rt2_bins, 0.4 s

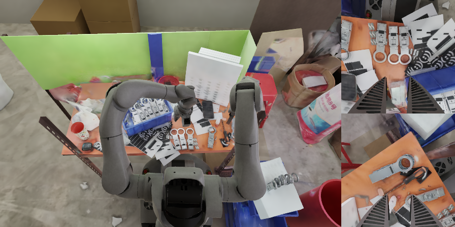R 508 -319 143, 2 4 -100, -88 48 0, 49. L 479 -4 175, 22 8 -97, -17 98 4, 49. Camera -171 36 1246, 54 2 -84, 3 -100 0

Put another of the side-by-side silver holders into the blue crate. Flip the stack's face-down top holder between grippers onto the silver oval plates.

0 136 115 125 126 134 72 148 116 110 113 125 133 119 149
